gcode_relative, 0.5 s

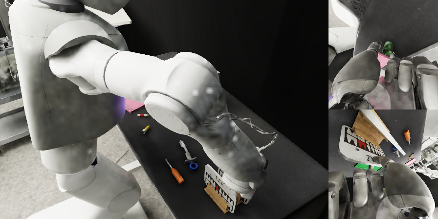R 355 -445 115, 1 22 -98, -100 3 -1, 5, tips -44 -87 190, -43 -98 190, -30 -74 98, -9 -79 96, 11 -86 85. L 251 400 27, -6 -12 -99, 98 -18 -4, 43, tips -54 68 198, -52 122 199, -25 80 101, -5 81 94, 14 86 83. Camera -126 -782 819, 40 66 -63, 86 -52 0

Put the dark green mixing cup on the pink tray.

T1 G91 G1 X0.0 Y0.0 Z0.0 A0.0 B0.0 C0.0 S0.0
T2 G91 G1 X-0.4 Y-0.3 Z-6.1 A-0.2 B-0.4 C0.0 S0.0
T2 M100 (thumb) 4.5 8.8 -2.5
T2 M100 (index) 2.6 -6.9 -1.6
